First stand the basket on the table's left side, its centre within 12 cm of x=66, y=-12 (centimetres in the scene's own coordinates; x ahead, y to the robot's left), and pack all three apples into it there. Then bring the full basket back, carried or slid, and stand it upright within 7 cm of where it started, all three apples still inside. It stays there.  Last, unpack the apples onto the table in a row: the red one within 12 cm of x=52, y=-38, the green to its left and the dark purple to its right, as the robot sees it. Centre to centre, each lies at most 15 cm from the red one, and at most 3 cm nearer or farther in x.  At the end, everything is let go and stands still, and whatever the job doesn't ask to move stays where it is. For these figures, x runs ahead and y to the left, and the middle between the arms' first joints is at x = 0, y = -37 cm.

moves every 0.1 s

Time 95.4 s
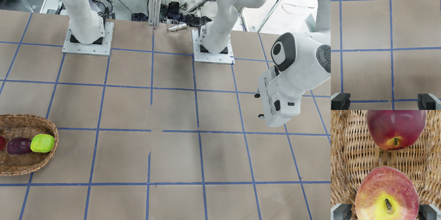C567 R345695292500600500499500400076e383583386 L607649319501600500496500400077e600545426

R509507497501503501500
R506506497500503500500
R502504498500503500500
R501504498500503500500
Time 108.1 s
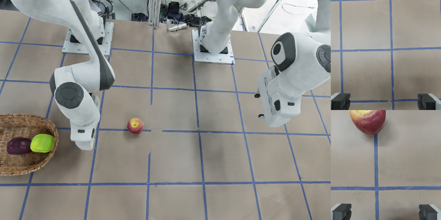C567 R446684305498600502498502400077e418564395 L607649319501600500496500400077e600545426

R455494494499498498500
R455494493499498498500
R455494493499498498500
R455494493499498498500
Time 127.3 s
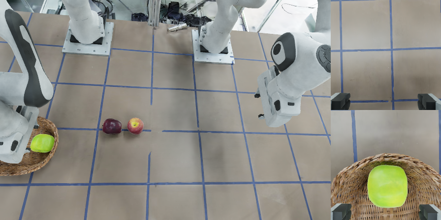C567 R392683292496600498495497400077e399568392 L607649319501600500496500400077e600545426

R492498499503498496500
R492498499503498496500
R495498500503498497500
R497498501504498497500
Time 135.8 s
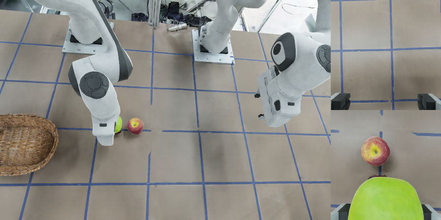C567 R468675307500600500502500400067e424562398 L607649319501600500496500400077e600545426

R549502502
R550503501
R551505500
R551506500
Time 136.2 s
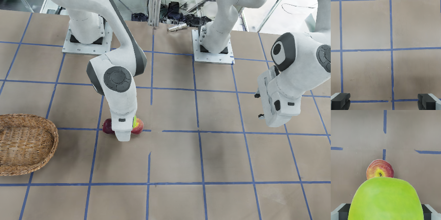C567 R482674311500600499502499400067e429562398 L607649319501600500496500400077e600545426

R552506499
R552506499502502500500
R552508499502502501500
R552510499502502501500
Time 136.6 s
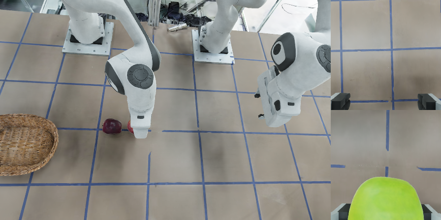C567 R496674314500600498502498400067e434565397 L607649319501600500496500400077e600545426

R547516498503502501500
R542521497503501501500
R533526495503501501500
R527530493503501501500
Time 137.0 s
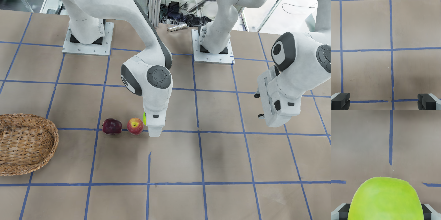C567 R507678316500600499502499400067e439569395 L607649319501600500496500400077e600545426

R520530492502502501500
R516529491
R513527490
R511525489
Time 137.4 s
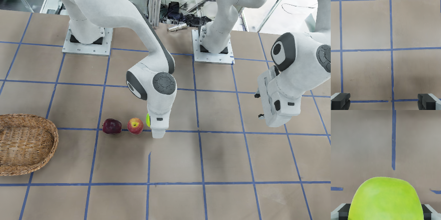C567 R510685317499600500501500400067e442574392 L607649319501600500496500400077e600545426

R510525488
R509526488
R509526489
R509527489
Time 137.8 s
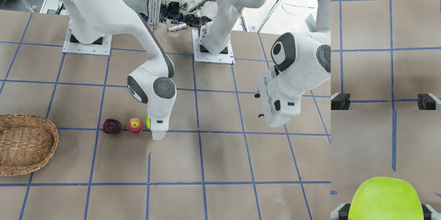C567 R511691317498600501501501400067e443577391 L607649319501600500496500400077e600545426

R509525490
R508523490
R508520489
R508518489
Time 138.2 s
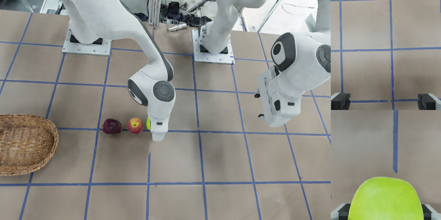C567 R511695317499600501501501400067e444580389 L607649319501600500496500400077e600545426

R508517489
R508517490
R507518490
R507518490
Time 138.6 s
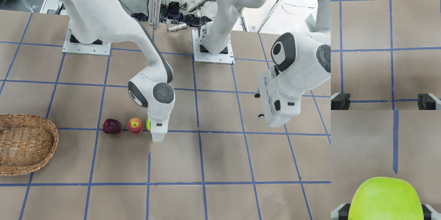C567 R511698316499600501501501400067e445581388 L607649319501600500496500400077e600545426

R507515490
R508512490
R508510490
R508508490
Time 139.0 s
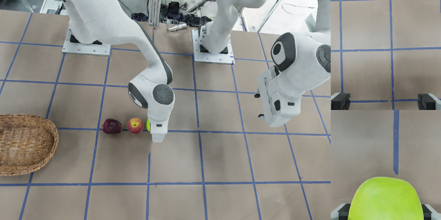C567 R511699316499600501501501400067e445583388 L607649319501600500496500400077e600545426

R507508490
R507508490
R506508491
R504506493
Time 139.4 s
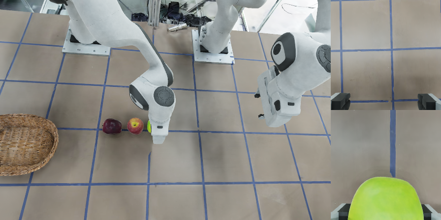C567 R512701315499600500500500400067e446584387 L607649319501600500496500400077e600545426

R503503496
R501499498
hold
R499498501
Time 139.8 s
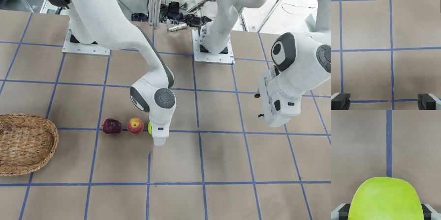C567 R513702313499600500500500400067e446586386 L607649319501600500496500400077e600545426

R499498502
R499498502
R499498502
R498498502
R498498502
R498498502
R498498502
R498499502
R498499502
R498498502
R499498502
R499498502
R499498501
R499498501
hold
R499499501500500500514
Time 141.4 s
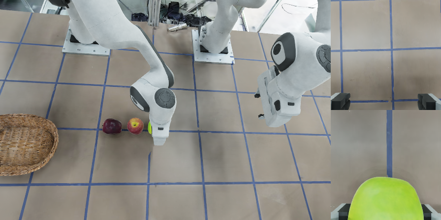C567 R513701314499600500500500400068e446586386 L607649319501600500496500400077e600545426

R499500501501500499512
R499501502501500499509
hold
hold
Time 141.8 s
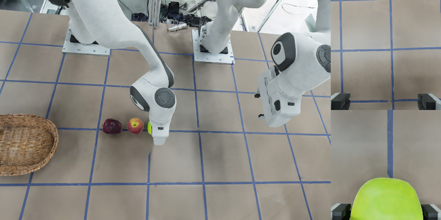C567 R513701314499600500500500400078e446586386 L607649319501600500496500400077e600545426

hold
R500500500
R501499500
R502486500
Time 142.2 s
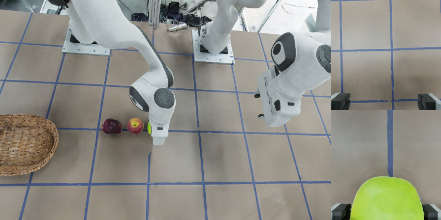C567 R512701314499600501500501400078e445585387 L607649319501600500496500400077e600545426

R502473500
R499452505
R496435510
R487432527
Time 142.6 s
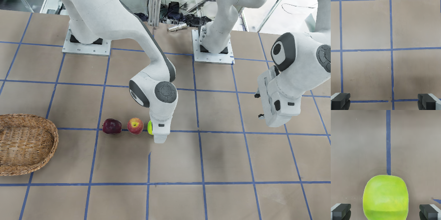C567 R513689314500600500499500400078e443578390 L607649319501600500496500400077e600545426

R479434542
R472444556
R467452563
R470464555
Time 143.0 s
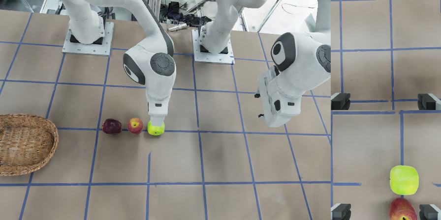C567 R508672327500600501499501400078e437563401 L607649319501600500496500400077e600545426

R475472544
R483483527
R491492513
R496498504
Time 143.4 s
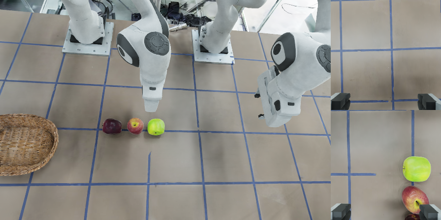C567 R502666337498600501499501400078e433555411 L607649319501600500496500400077e600545426

hold
R502501498
R504500497499498497500
R504500497
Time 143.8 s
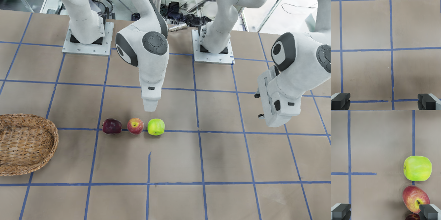C567 R502666337499600501500501400078e433555411 L607649319501600500496500400077e600545426

R503500498
R502501499
hold
hold
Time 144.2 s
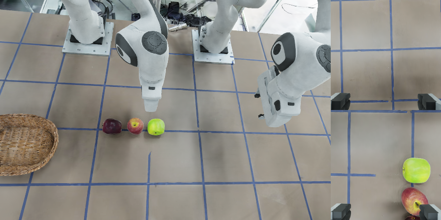C567 R503666336500600500501500400078e433555411 L607649319501600500496500400077e600545426

hold
hold
hold
hold
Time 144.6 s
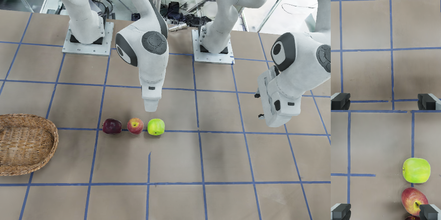C567 R503666336500600500501500400078e433555411 L607649319501600500496500400077e600545426

hold
hold
hold
hold
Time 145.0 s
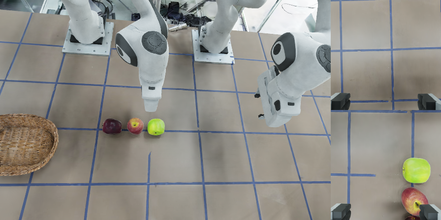C567 R503666336500600500501500400078e433555411 L607649319501600500496500400077e600545426

hold
hold
hold
hold
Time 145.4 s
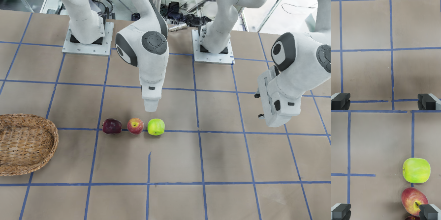C567 R503666336500600500501500400078e433555411 L607649319501600500496500400077e600545426

done
